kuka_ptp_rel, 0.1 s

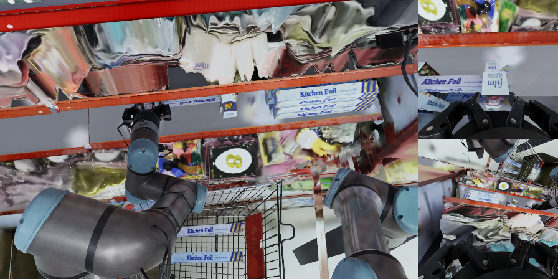R joints 42 -132 94 -76 -68 -34, 321 -391 543, 53 -2 -85, 14 99 7, 87. L joints 47 -58 120 -202 -72 -15, 631 88 95, 74 -27 -62, 34 94 0, 70. Camera 58 162 1226, 32 -16 -94, -45 -89 0

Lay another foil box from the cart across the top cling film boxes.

R: GRIP(87.4)
L: PTP_REL {A1 -0.78, A2 -2.74, A3 2.14, A4 0.77, A5 0.60, A6 -0.54}
L: GRIP(69.7)
